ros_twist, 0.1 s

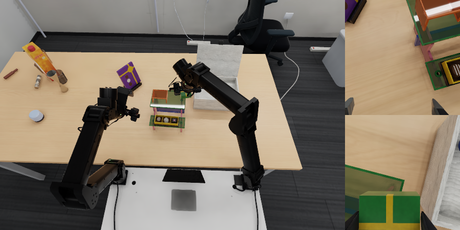R 406 -1 152, 41 9 -91, 20 -98 -1, 54. L 263 259 192, 61 -20 -76, -32 -95 -1, 70. Camera -189 31 905, 51 3 -86, 4 -100 -2

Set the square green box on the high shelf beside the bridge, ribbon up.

right_twist: {linear: {x: -0.012, y: 0.043, z: -0.009}, angular: {x: 0.01, y: -0.02, z: -0.02}}
right_gripper: {position: 0.043}
left_twist: {linear: {x: 0.000, y: 0.000, z: 0.000}, angular: {x: 0.00, y: 0.00, z: 0.00}}
left_gripper: {position: 0.071}
